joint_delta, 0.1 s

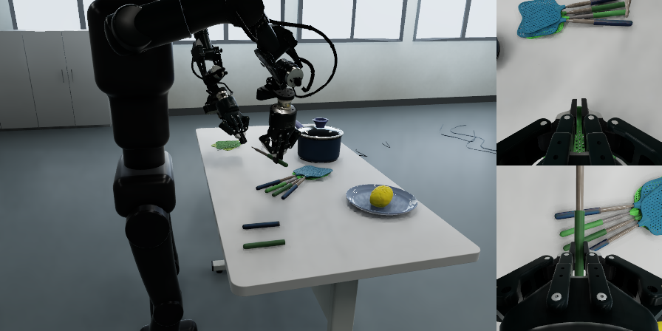R joints 103 -12 -49 72 -113 -3 37, 376 -120 113, -1 25 -97, 95 31 7, 13. L joints -83 39 46 -100 -84 -9 -2, 326 171 86, 32 -54 -78, -87 -49 -2, 8. Camera 69 -1220 509, 18 92 -35, 98 -19 0

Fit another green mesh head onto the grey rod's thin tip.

R500500500500500500500487 L518468488496537466479492
